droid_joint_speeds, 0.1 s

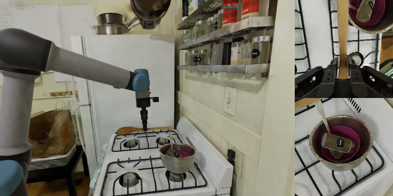R joints -171 -75 95 -105 -101 30, 534 176 194, -5 -19 -98, -34 -92 20, 18. Camera 262 -520 517, 38 90 -22, 92 -40 -4

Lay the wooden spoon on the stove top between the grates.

[0.00, 0.00, 0.00, 0.03, 0.03, 0.03, 1.00]
